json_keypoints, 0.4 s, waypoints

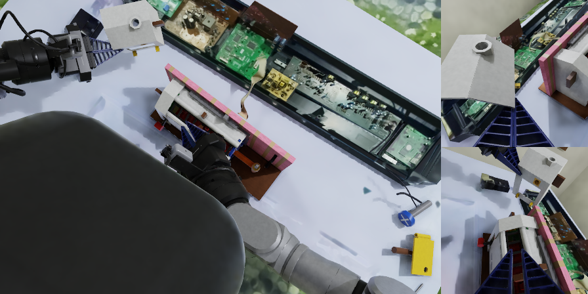R 267 100 172, 40 83 -39, 87 -21 45, 14. L 335 327 187, 74 -56 -37, -67 -66 -34, 3. Camera 145 -71 989, 15 10 -98, 54 -84 0
{"right": {"points": [218.4, 0.9, 219.1, 252.1, 103.7, 164.5, 281.9, 96.4, 179.7]}, "left": {"points": [245.6, 394.5, 231.7, 326.9, 319.7, 183.5, 342.2, 334.9, 191.3]}}

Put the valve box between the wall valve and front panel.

{"right": {"points": [285.5, -35.5, 285.7, 317.0, 65.0, 222.9, 353.1, 63.0, 258.0]}, "left": {"points": [282.7, 319.1, 254.2, 347.2, 228.1, 208.9, 361.0, 233.2, 222.5]}}
